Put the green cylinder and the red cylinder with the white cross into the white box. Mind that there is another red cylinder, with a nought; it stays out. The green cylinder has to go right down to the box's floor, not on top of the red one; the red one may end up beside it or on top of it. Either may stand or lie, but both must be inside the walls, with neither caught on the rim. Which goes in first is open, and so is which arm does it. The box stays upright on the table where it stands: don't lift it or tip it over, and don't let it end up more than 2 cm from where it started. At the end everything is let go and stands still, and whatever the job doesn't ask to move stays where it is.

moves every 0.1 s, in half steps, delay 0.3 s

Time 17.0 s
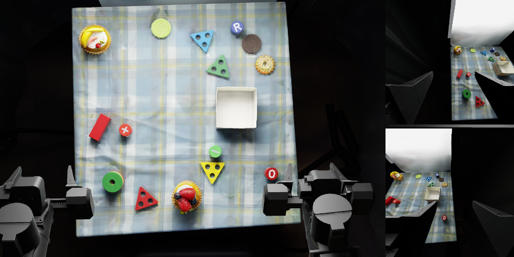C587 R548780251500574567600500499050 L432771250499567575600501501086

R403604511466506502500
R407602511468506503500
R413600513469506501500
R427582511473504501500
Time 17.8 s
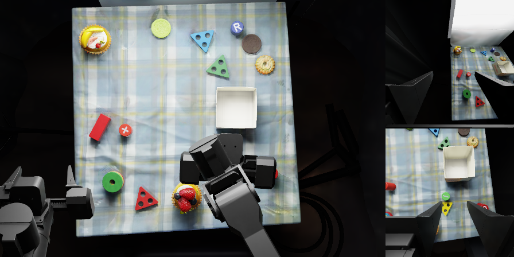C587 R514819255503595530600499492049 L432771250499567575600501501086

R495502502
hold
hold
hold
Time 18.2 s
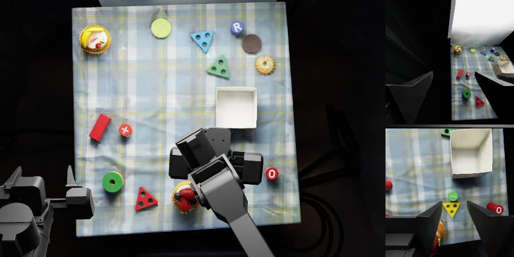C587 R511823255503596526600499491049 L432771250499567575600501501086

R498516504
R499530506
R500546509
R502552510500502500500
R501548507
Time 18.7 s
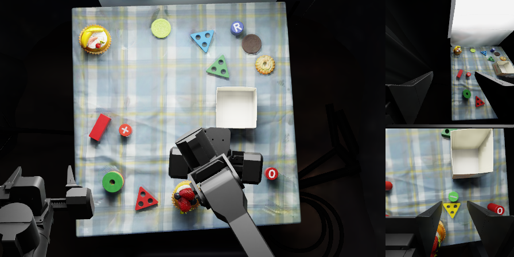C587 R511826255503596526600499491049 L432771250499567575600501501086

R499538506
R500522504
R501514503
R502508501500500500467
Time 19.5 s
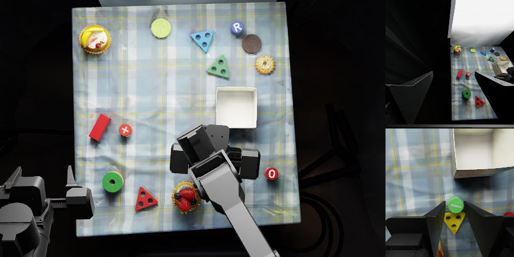C587 R511837257503596526600499490024 L432771250499567575600501501086

R500500500500500500494
R500484500500500500504
R500464500
R511428525502496501500
R521406547502494501500
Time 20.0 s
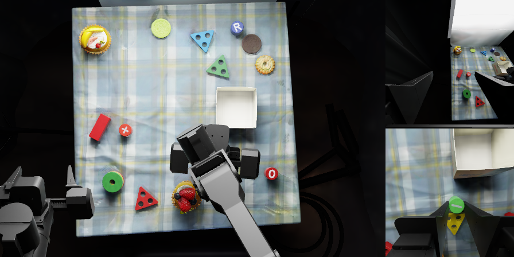C587 R511836257504596526600499490024 L432771250499567575600501501086

R535416579500492500500
R544440598500492500500
R544474592500494500500
R537494578
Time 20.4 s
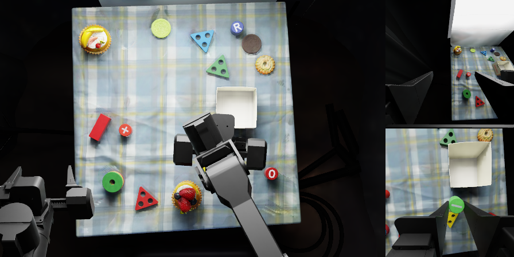C587 R515820266502596527600499493024 L432771250499567575600501501086

R521510551500496500500
R514512533
R505508513
R502502505
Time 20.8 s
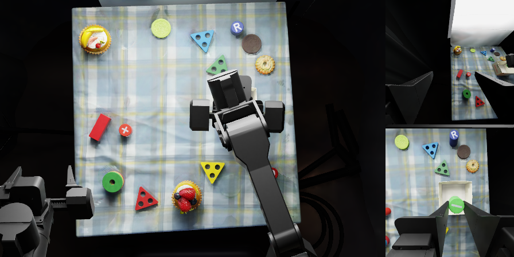C587 R523819282502596526600499496024 L432771250499567575600501501086

hold
hold
hold
hold
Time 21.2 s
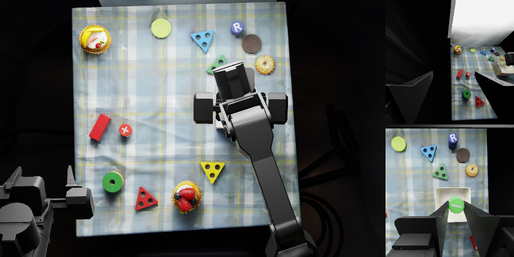C587 R523820284501596526600499498024 L432771250499567575600501501086

R498510504
R498526505500502500500
R499540508
R499550508498504499500
R499548508
R499540506
R502532505
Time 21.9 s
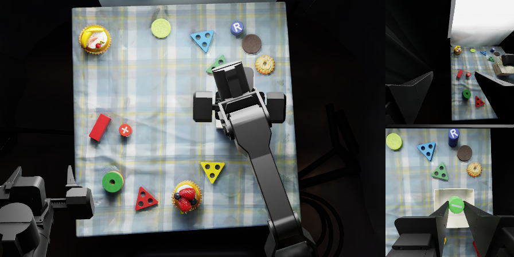C587 R523827285501596526600500496024 L432771250499567575600501501086

R501526507
R500518504
R501510503
R500506500500500500515
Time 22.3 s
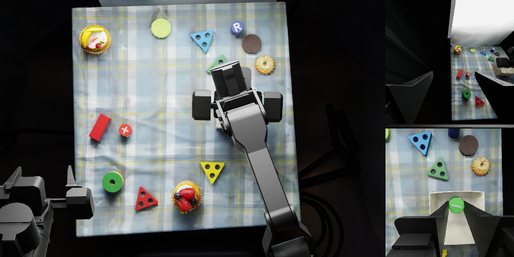C587 R523833286502597526600500495024 L432771250499567575600501501086

R500504500500500500515
R500504500500500500509
hold
hold
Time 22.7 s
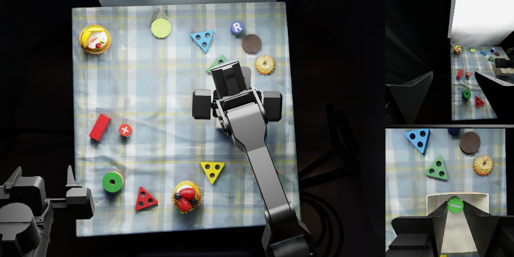C587 R523835286502597526600500495041 L432771250499567575600501501086

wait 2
R500484500
R500468500
R490434498502488501500
R478410495504478502500
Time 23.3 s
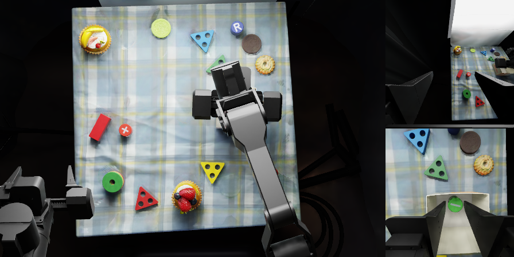C587 R523834286502597526600500495036 L432771250499567575600501501086

R437424480507460503514
R397450467509448504514
R376484460509442504505
R374494459508444506500
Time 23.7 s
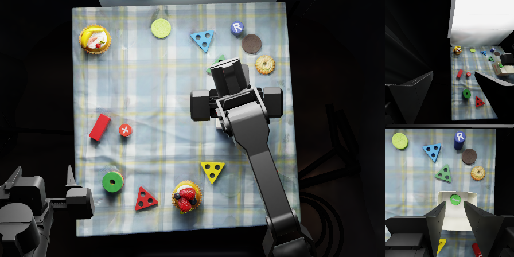C587 R518820285497596528600500509045 L432771250499567575600501501086

R377506460508444506500
R376512460509444504500
R384520461509446504500
R392524462507450503500
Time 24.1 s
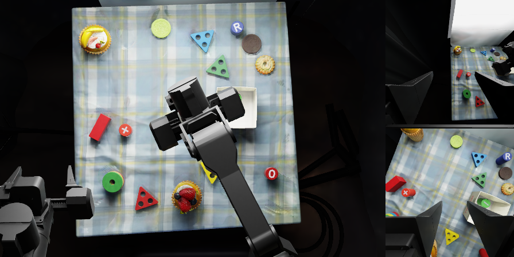C587 R492818278481594529588503548050 L432771250499567575600501501086

R414524472506458505500
R428520479505466502500
R454516486504478502500
R469512491502486501500
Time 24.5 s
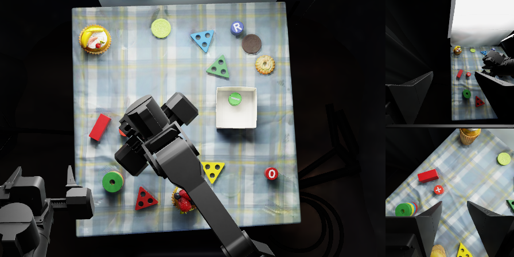C587 R470823270469592525566502575050 L432771250499567575600501501086

R487506494502494501500
R496502500
hold
R499496502
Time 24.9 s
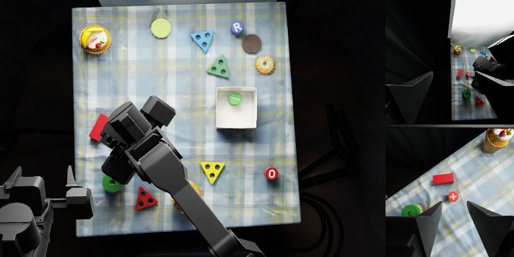C587 R463825268465591523557501582050 L432771250499567575600501501086

hold
hold
R497514503
R493526506
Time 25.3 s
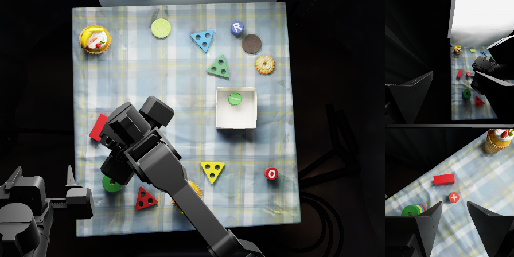C587 R463825268465591523557501582050 L432771250499567575600501501086

R490538507499498502500
R489546506
R489540506
R490532507
R494518504
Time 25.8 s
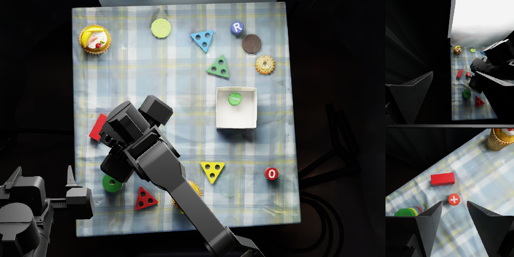C587 R462832269464591523557501582050 L432771250499567575600501501086

R495510502
R497502501500500500467
R500502500500502500467
R500502500500500500481
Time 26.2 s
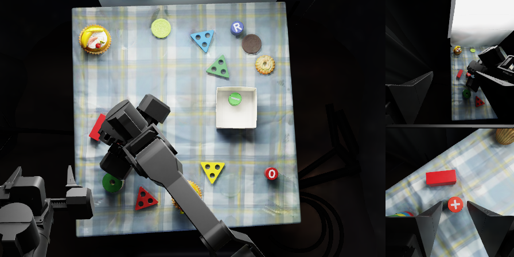C587 R460837270464591523556502583050 L432771250499567575600501501086

R498502499498500499494
R498500499500500500494
R501502498500500500494
R500500500500500500504
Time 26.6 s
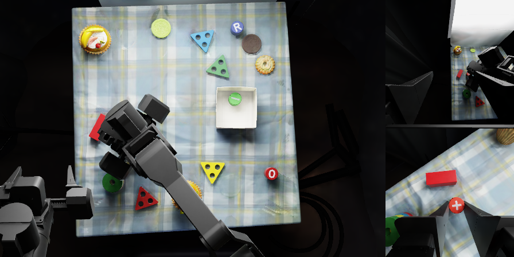C587 R460837270464591523556502583024 L432771250499567575600501501086

hold
R504482500498506499500
R510466502496512498500
R547448508493530497500
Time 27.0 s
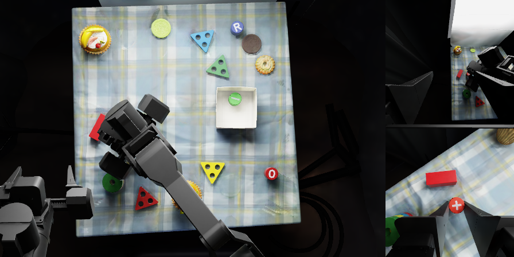C587 R460837270464591522556502583024 L432771250499567575600501501086

R586436514491544496500
R617442517489554495500
R630454519488558492500
R634466519486560492500
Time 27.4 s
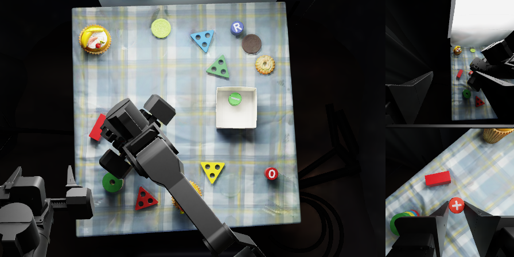C587 R469828271471592524571504571024 L432771250499567575600501501086

R638470520486560492500
R634478519487556494500
R630482519487554494500
R607490515489546495500
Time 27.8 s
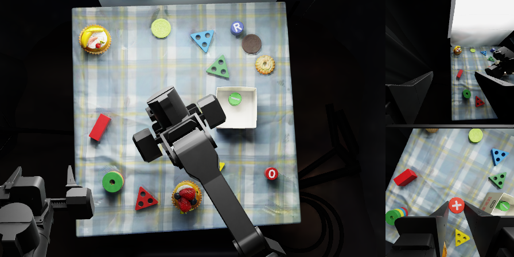C587 R492820275485595525591504541024 L432771250499567575600501501086

R586494512491538496500
R556502508495524498500
R537504506496516498500
R516504503499506497500
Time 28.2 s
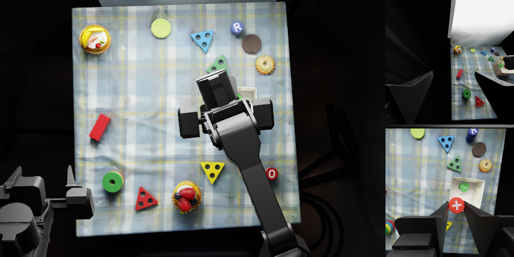C587 R518817278498598520600501504024 L432771250499567575600501501086

R505500502
hold
hold
hold
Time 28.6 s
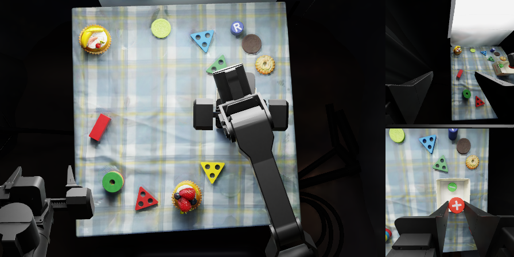C587 R523818279501598519600500497024 L432771250499567575600501501086

R498514499495502502500
R499530497488502501500
R500548496487502501500
R500556496487502501500
R498552495491502500500
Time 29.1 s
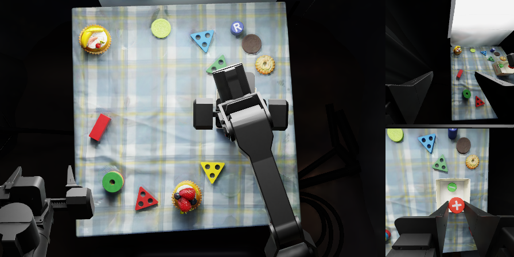C587 R523820278501599516600500497024 L432771250499567575600501501086

R500546496
R501536498
R499528497
R498518499
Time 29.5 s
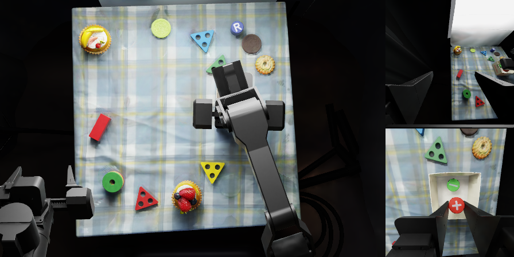C587 R523831277501600509600500496024 L432771250499567575600501501086

R498510499
R500504500499500502515
R501504498497500501515
R499500502500500500509
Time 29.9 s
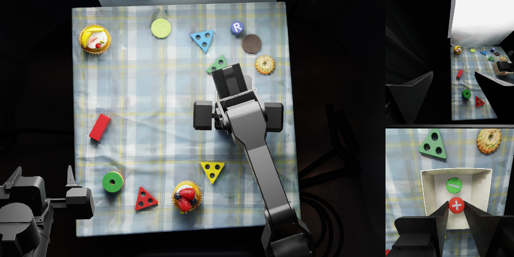C587 R523835277501600510600500495024 L432771250499567575600501501086

hold
hold
hold
hold
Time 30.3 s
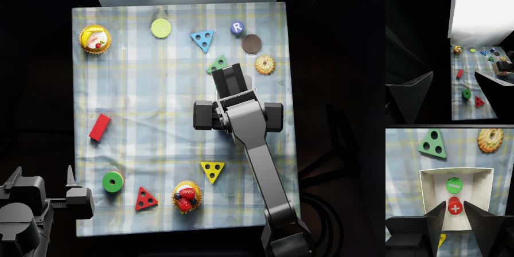C587 R523835277501600509600500495036 L432771250499567575600501501086

hold
R500482500
R500462500
R501426494504500500500
R499400488511500500500
R498398484513500499500
R497412481513500499500
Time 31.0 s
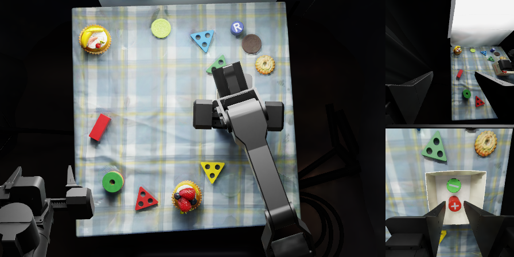C587 R523828276501600509600500495036 L432771250499567575600501501086

R499444482509500500500
R498464484506500501500
R500488489
R500498496
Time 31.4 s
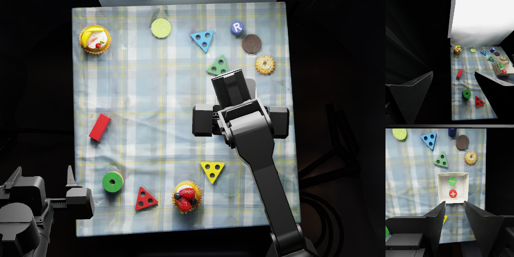C587 R522810274500598519600500496036 L432771250499567575600501501086

R500498500
hold
hold
hold
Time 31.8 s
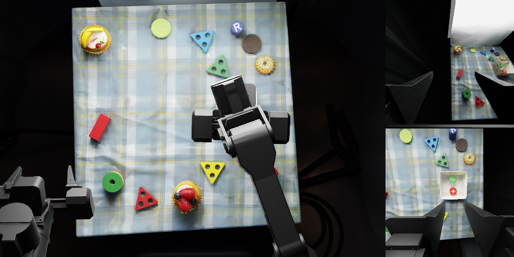C587 R522809272500598519600500496036 L432771250499567575600501501086

hold
hold
hold
hold
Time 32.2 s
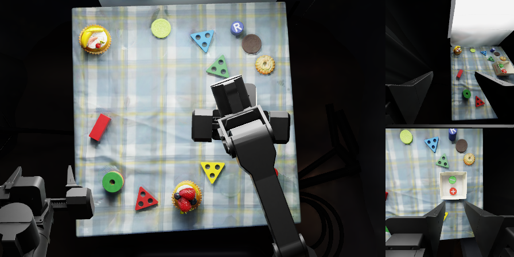C587 R522808272500598519600500496036 L432771250499567575600501501086

hold
hold
hold
hold
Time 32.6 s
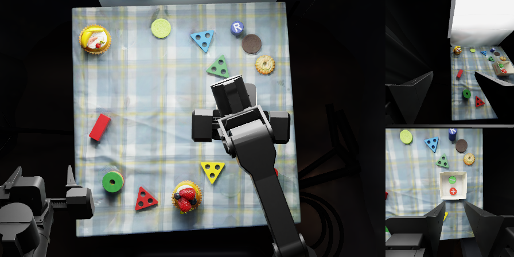C587 R522808272500598519600500496036 L432771250499567575600501501086

hold
hold
hold
hold
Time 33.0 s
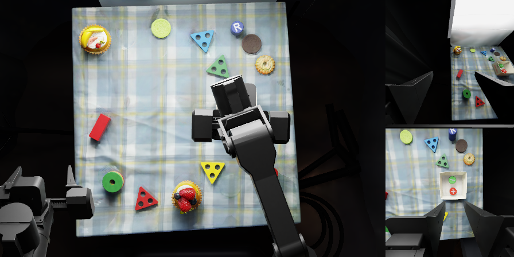C587 R522808272500598519600500496036 L432771250499567575600501501086

done
